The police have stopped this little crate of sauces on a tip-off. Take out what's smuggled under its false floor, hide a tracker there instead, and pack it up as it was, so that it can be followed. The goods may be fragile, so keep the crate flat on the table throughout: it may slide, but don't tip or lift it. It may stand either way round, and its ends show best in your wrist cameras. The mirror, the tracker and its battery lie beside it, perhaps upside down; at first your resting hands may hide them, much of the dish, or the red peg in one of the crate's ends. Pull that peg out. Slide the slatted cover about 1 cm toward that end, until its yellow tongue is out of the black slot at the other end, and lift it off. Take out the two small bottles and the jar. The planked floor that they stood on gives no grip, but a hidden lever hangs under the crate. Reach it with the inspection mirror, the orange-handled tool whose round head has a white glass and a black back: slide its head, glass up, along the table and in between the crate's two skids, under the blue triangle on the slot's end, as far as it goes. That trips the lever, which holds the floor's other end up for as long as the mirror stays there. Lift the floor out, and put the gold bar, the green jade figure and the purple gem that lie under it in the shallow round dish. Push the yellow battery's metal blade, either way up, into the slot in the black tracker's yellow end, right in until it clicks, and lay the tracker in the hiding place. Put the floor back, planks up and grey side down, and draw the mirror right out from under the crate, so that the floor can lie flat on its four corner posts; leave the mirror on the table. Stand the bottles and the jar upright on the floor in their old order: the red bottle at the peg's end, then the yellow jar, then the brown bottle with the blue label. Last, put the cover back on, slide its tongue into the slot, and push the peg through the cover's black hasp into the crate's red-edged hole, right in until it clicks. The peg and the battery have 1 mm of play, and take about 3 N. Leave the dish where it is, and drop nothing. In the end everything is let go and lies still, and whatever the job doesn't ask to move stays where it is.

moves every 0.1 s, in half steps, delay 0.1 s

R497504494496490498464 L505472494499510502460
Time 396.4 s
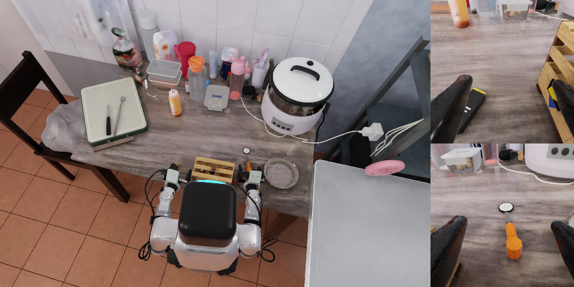C560 R543777381502519598599511495078e535769291 L464779381529524593596499470078e448762293

R493508487494480495463 L510442489495522504460
R490510484490472493477 L515420485495528504473
R490508481489468494495 L520416483494532503492
R486508479488466496500 L524418481494534503500
R490506481490470497500 L520430483493528505500
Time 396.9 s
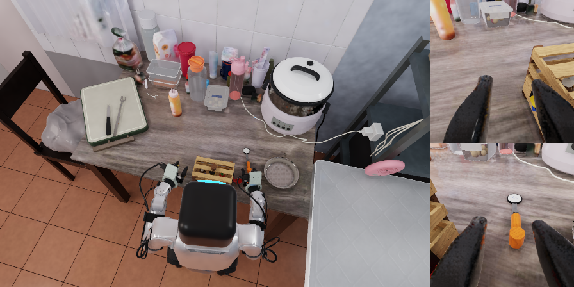C560 R541780378487526596599505512042e540768289 L467766379544528586589501454038e442760296

R491508479491468495500 L536448478493532505500
R489510474489464494500 L553460476490536506500
R492514473488464493500 L568486475492538507500
R490512477487466495500 L576510477490534506500
R494512481488472496500 L570524478493530505500
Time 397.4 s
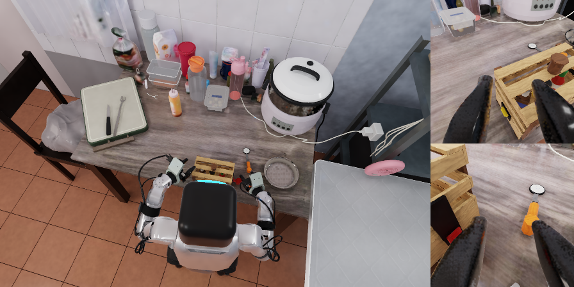C560 R538782373464535587593501538042e549765289 L478757374564534569573502432038e436756305

R494510481488472496500 L562524485493524505500
R496508482491474495500 L551524489495520504500
R499504486493476496500 L542518493498516504500
R500502491496484498500 L526514498498510504500
R501502489495480497500 L522510500499508502500
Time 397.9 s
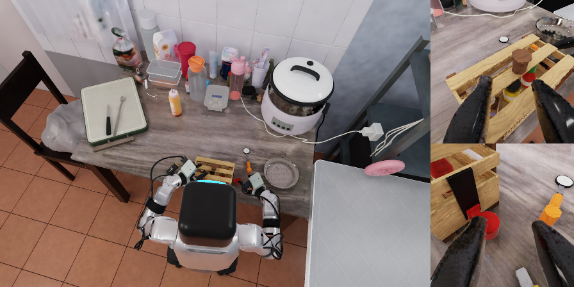C560 R536785369449543574583501556042e555761290 L491761370574538555560500420038e438756309

R500502487493478496500 L518508500499506502500
R503502486494478495500 L517506502501506503500
R503502490495484497500 L512504504
R505502491495484497500 L506502505
R505502491494484495500 L502500505
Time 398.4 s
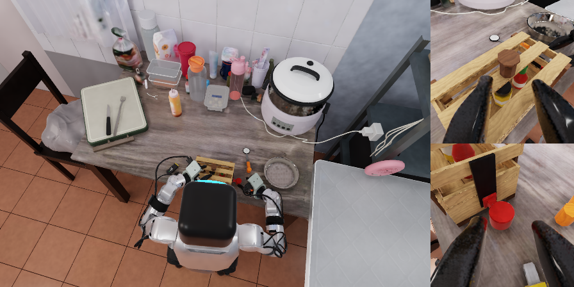C560 R534786366439548563573502568042e558759292 L496763369577540550555499417038e439756311

R507504488494482495500 L500498504502500501500
R506502489494482495500 L499496506
R509500496497490496500 L499496506
R511498501 L496498507
R512496504 L496498507
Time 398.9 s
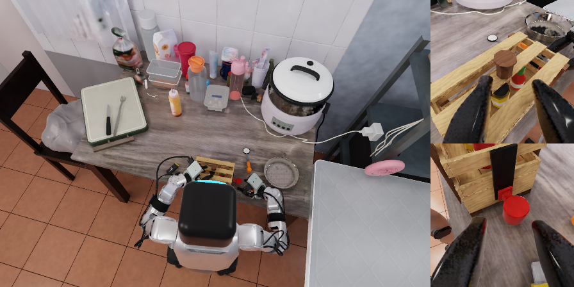C560 R532788363432552551562505578042e560757294 L497764369577540549554499416038e440756311

R513494505 L496496507
R513494505 L494496508
R511494506 L495496506
R509496505 L495498504
R505496503 L498498504
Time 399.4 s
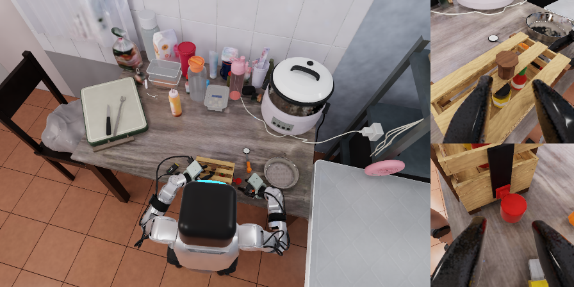C560 R533788363432552552563504578042e560757294 L497764369577540550555499416038e440756311

R504498502
hold
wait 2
R483512516 L519512515
R468524531 L538522531
R465530529 L541524529
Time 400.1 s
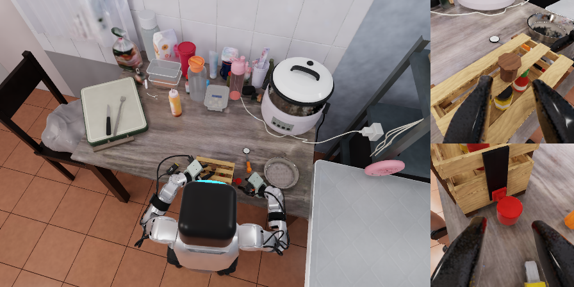C560 R533787365433551553563503577042e560757295 L498764371577539550555500416038e441756312

R474530516 L528522519
R486520504 L514514507501500503462
R491510500 L508506502501500503462
R492504498499500502460 L505500498502502501476
R491504500501500503460 L505500498500502500481
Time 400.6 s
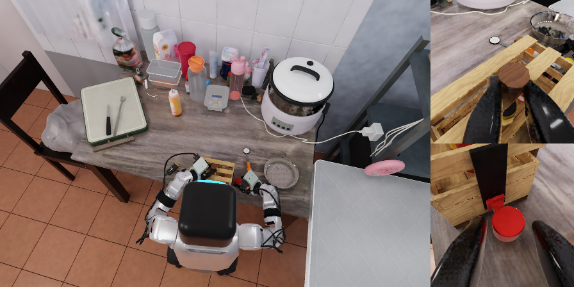C560 R529791368433552553563503577035e557759299 L502767375576540550555500417020e445757315

R492504498499500502472 L504500500500502500481
R492504498499498502473 L504500500500502500481
R492504498499498502473 L504500497
R492504498 L504500497
R496502495497502492490 L504500497
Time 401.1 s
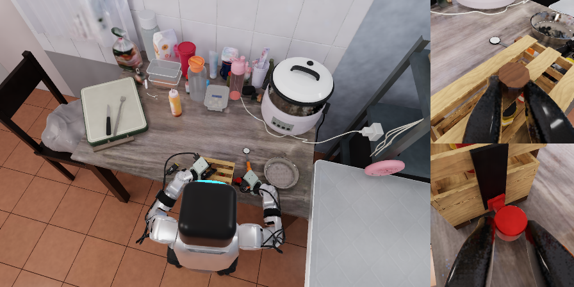C560 R529791368433552553563503577027e557759299 L502767375576540550555500416020e445757316

R498498495495504484490 L504500497
R505498494496502486490 L504500497
R513500493497500492490 L504500497
R524502492 L504500497
R532502490
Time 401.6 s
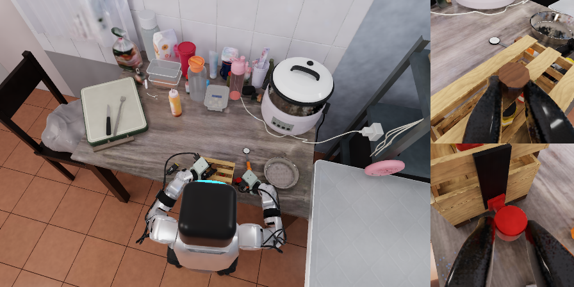C560 R530790368437556553564500577027e558758299 L503767375577540550554500416020e445757316

R539502491 L505500498
R536502492 L508500497
R531504492 L510500498
R526502493 L510500498
R522500496 L510502498
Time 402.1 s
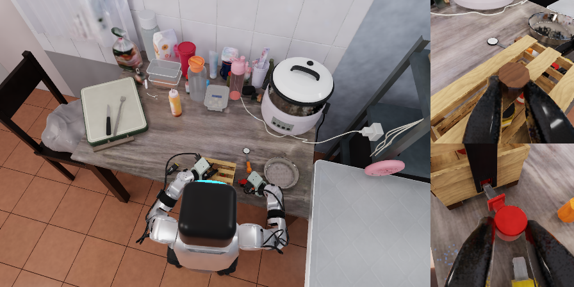C560 R536791366438558553564499577027e560757298 L504767374577540550554500416020e446757316

R521498495 L510502498
R520496497 L508500497
R517496498 L508500497
R512496499 L505500498
R507494499
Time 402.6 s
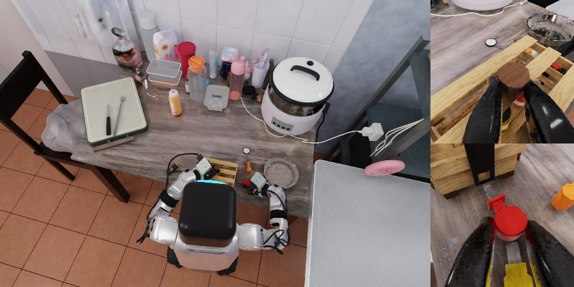C560 R540792365438558553564499577027e561756297 L506767374577540550554500416020e447757316

R504494500
R504494500
R504496500
R504496500
R502496501
hold
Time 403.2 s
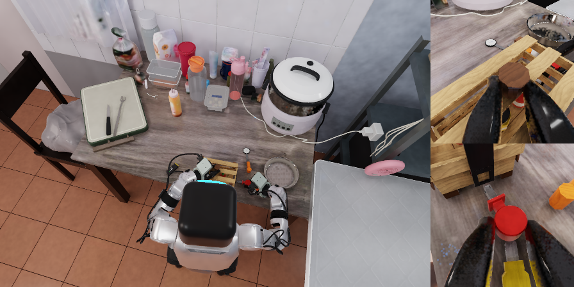C560 R540791366438558553564499577027e561756297 L506767374577540550554500416020e447757316

hold
hold
L501472498
L503442499
L499418502
L498410504502496496490
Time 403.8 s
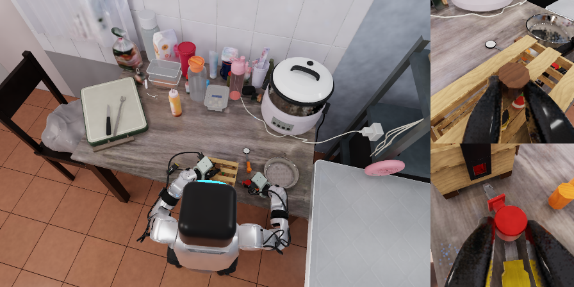C560 R540791366438558553565499576027e561756297 L507762374576542549554501416020e448756319

L494412503
L494438503
L475456525500486500490
L460466547498476499490
L451458563501470498490
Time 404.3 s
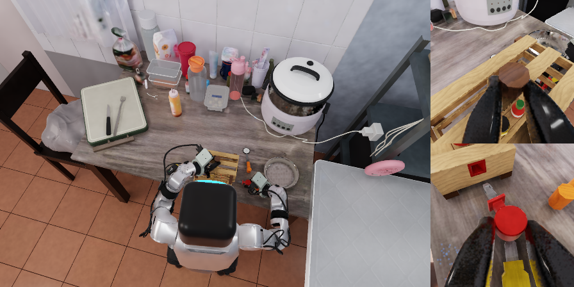C560 R540791366438558553565499576027e561756297 L505748376574541553558501418020e451751327

L462474546499478497490
L459484548501476498490
L450488560501470498490
L444484572503466499490
L440486575503464499490
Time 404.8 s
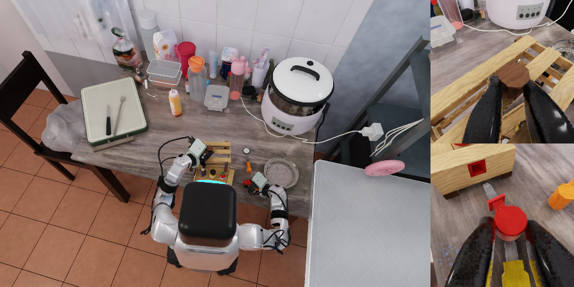C560 R540791366438558553565499576027e561756297 L496744386563542565572500430020e452748331

L440488575504464497490
L441490573505464498490
R496500486499508502490 L444498572505466498490
R489498474499518502490 L444506572505466498490e497486510
R485492467501522503490 L444508572505466498490e499486511
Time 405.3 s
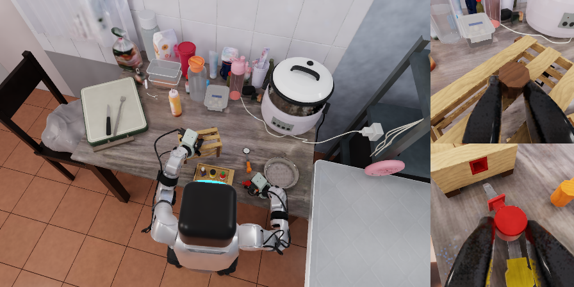C560 R540791365439558553565500576027e561756296 L486744399547542578586500448020e453745333

R481488472504522502490 L453522563504472497490
R482490475504522502490 L461536556504476497490
R481492472504522502490 L460548554505476498490
R487494482502516501490 L468530540506482501490
R491504491502510501490 L473536533506486501490
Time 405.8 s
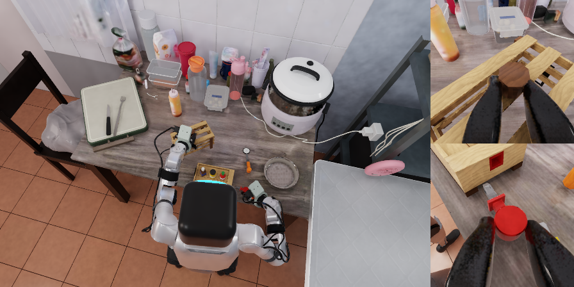C560 R537791356449558563578501562027e558758283 L476754412529543586595499468020e454745333

R496518495502506501490 L474544532506486501490
R494530490499506502490 L475560534507486499490
R496528491 L480540526507490499490
R497522494 L484538521506492501490
R497518496 L489542517506494501490
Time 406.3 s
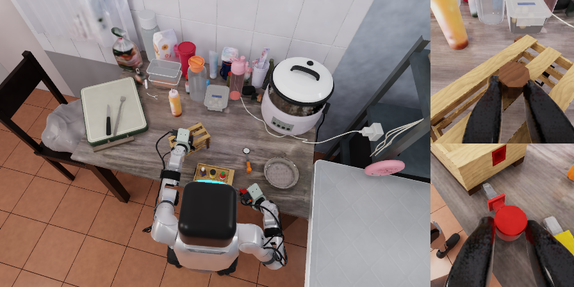C560 R536793355451556567581502558027e556759281 L472766417522543588597499476020e456746333

R497516496 L493534512506496501490
R496512495 L496510512509498500490
R495508497500500500514 L498498508
R495508497500500500513 L497496505
R496508495500500500511 L498496504502500501517
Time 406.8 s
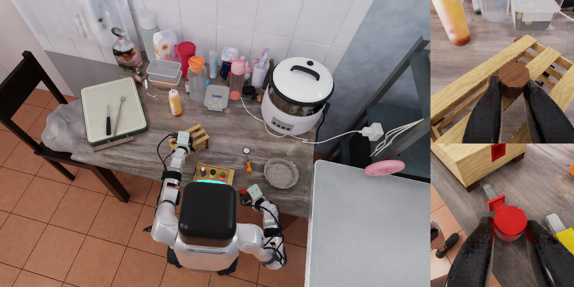C560 R536794355451556567581501558033e556759280 L471773419519541589598500479020e457746333

R498510495 L498496504502500501517
R501478489 L498496504502500501514
R506450485 L498492504
R508430484 L500490504
R504448493 L500492504
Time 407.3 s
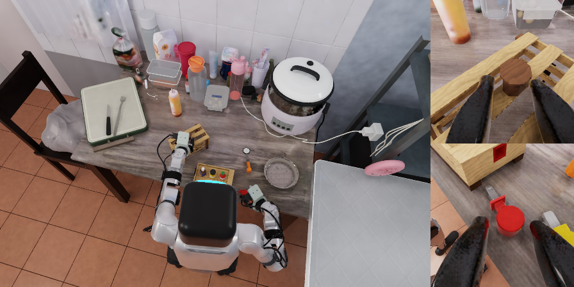C560 R537791353453558567582500558039e557758279 L471773419519541589598500479035e457746333

R507436488 L497452489
R510416481 L493416471
R508430484 L496426473
R502462492 L501462485
R499492497 L500498496
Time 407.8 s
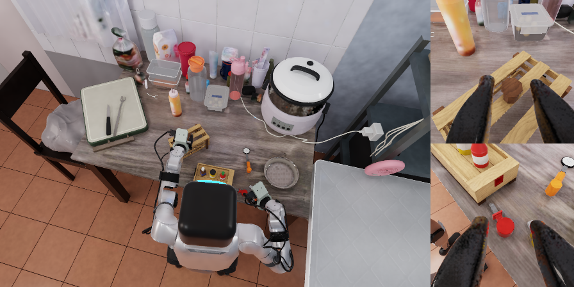C560 R539777351452557567582500558039e560754277 L470762416519539590598501479035e455748331

R499496497 L496504498
L496504498
L496504498
L496502498
hold
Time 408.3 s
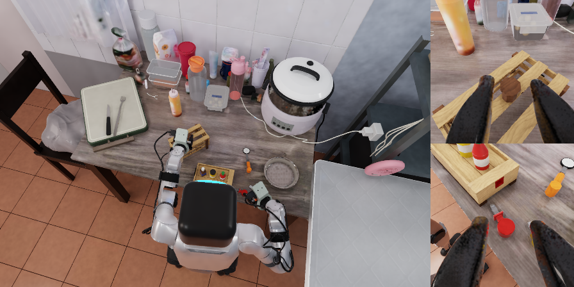C560 R539776351452557567582501558039e560754277 L470762416519540590598501479035e455748331

hold
hold
hold
R476496516502494501492 L508506477496512503500
R450492535505490503492 L514512456494524503500
R443494536504488505495 L521510452495528504500
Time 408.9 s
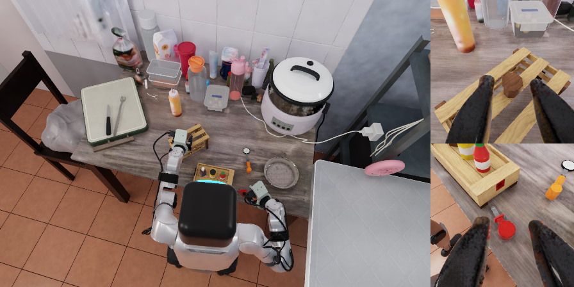C560 R538776351452556567581501558036e560754278 L469763415520541589598501478035e454748331

R438500533503488506500 L529504450495530504500
R436500536503488506500 L529506445494532503500
R440500536503490506500 L523508449494530503500
R450504530503492504500 L526510441493534505500
R454504528503492504500 L529514432493538505500
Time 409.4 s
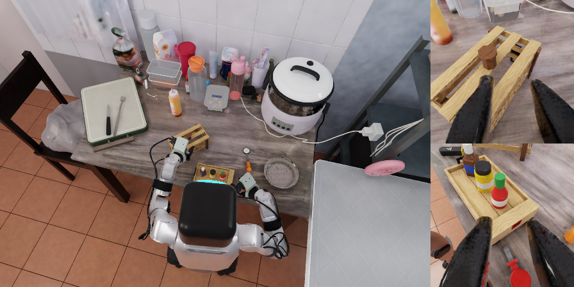C560 R523773361441549564574501567032e559758290 L473765402538546580590503456035e446751324

R461502527504494502500 L532516422490542506500
R466502523504494502500 L534516418490544506500
R476502516 L531514424491542504500
R484500514 L526514434492536503500
R489498512 L521510448495528502500
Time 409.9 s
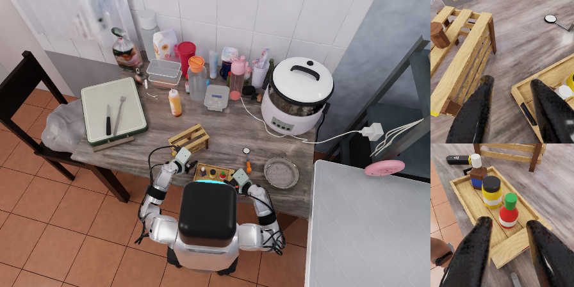C560 R516773365437547562571501570032e556760296 L479769386557554562572503431035e438752318

R494500508 L512504468497516501500
R495500506 L509504473497514501500
R497500505 L508506477496512500500
R497500505 L506508476495512502500
R497498505502498501500 L504506480497510501500
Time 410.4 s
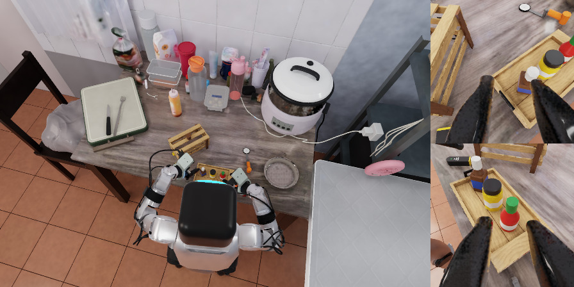C560 R515773365437547562571502570032e556760297 L482771378564557552562502421035e435751316

R496498507 L503504481497508501500
R497498505 L502504483498508499500
R498498504 L501504485497508501500
L501506485497508501500
L501504489
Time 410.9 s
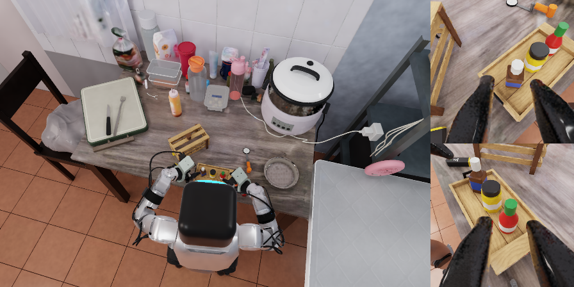C560 R515773366437546562571501571032e555760298 L483771374567559546556502417035e434750315

L500502496
hold
L496500500
L495500502
L495500502
L495500502
L495502502
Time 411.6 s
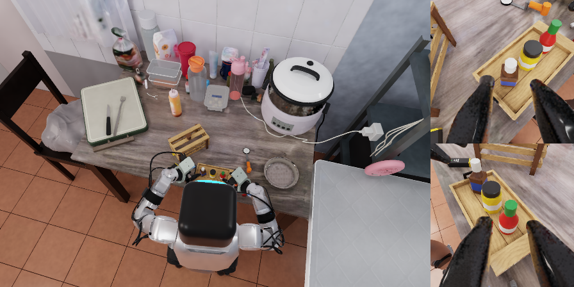C560 R515773366437546562571501571032e555760298 L484772373568559544554501416035e433750315

L496502503
hold
hold
hold
hold
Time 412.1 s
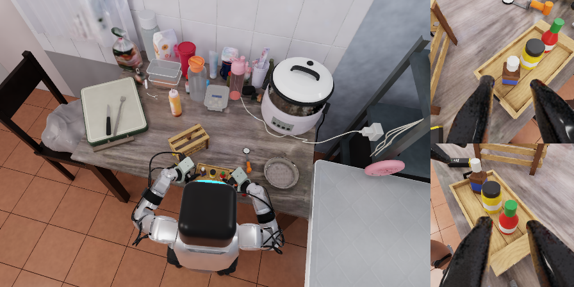C560 R515773366437546562570501571032e555761298 L483772373567559545555501416035e434750315

R486512518500508500500 L523514512500510500500
R474522532501514498500 L539526520500518500500
R476526533499514497500 L540532519498520499500
R486526522497508496500 L528530508497512501500
R490520515 L520522506
R493512510499502497468 L514514503500502500464
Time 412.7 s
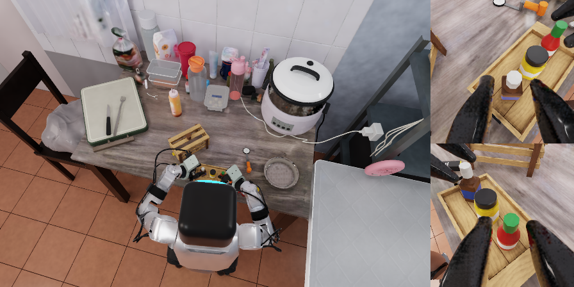C560 R511775371441546566575501566032e551763301 L488775377572558538547500412035e437750319

R497504505501500498468 L508508502500500500464
R499502502501500498482 L505502498500500500478
R499502502500500500486 L505502498500500500487
R500502500500500500486 L505502498500502500487
R500502500498500499486 L505502498500502500487
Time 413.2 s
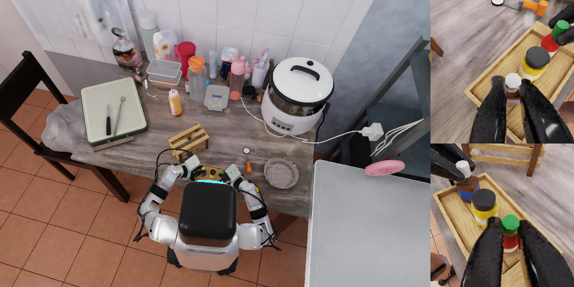C560 R510777373441546566575501566014e550763302 L490777377572558538546500411013e438750320

R500470500 L504470497
R501438498 L501438498
R501442498 L501442498
R500472496 L501468498
R502496496 L501492498
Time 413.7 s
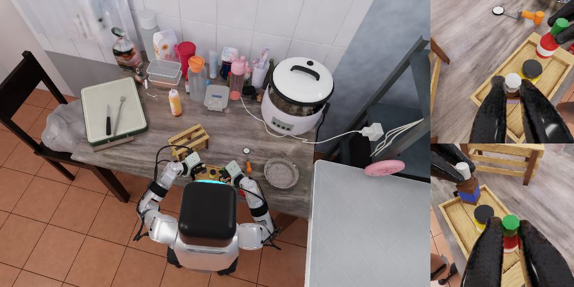C560 R510770373442547566575500566014e550761306 L490770377572559538546501411013e437748322

R501494498 L500494500
R501494498 L499494502
R500494500 L499494502
R500496500
hold
